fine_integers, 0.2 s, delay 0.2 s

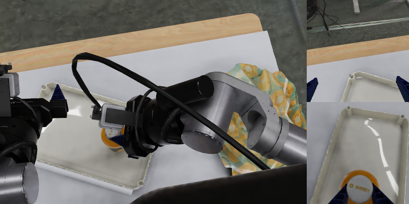R 326 72 155, 16 67 -73, 97 -23 0, 30. L 443 227 184, 81 -11 -58, -14 -99 -1, 103. Camera 138 19 957, 28 -5 -96, -18 -98 0
32600,7194,15529,-20102,-15878,-7968,3032,44270,22667,18377,27298,-2046,14188,10340

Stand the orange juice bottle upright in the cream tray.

32533,6999,15152,-20146,-15954,-7941,6554,44270,22667,18377,27298,-2046,14188,10340
